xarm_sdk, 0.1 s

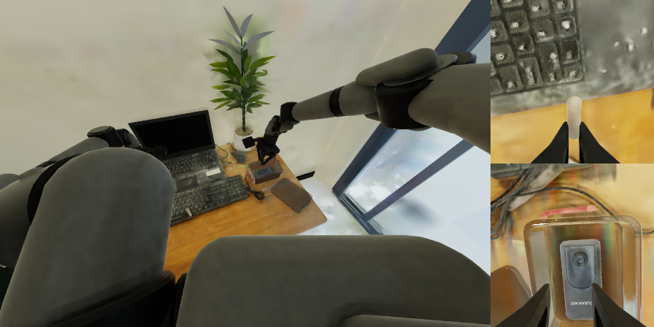R 525 -18 109, -16 22 -96, 96 26 -10, 29. L 488 484 87, -5 -2 -100, -97 -23 5, 7. Base. Camera 64 58 569, 70 0 -72, 0 -100 0
right.set_servo_cartesian([524.9, -18.2, 109.4, -174.3, -14.6, 103.8])
right.set_gripper_position(272)
left.set_servo_cartesian([488.1, 484.4, 87.3, 177.1, -0.7, -76.7])
left.set_gripper_position(67)
base.move(0.0, 0.0, 0.0)

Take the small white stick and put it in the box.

right.set_servo_cartesian([523.3, -14.9, 114.2, -172.4, -18.5, 101.9])
right.set_gripper_position(282)
left.set_servo_cartesian([478.8, 456.7, 84.0, 173.6, -6.2, -75.0])
left.set_gripper_position(0)
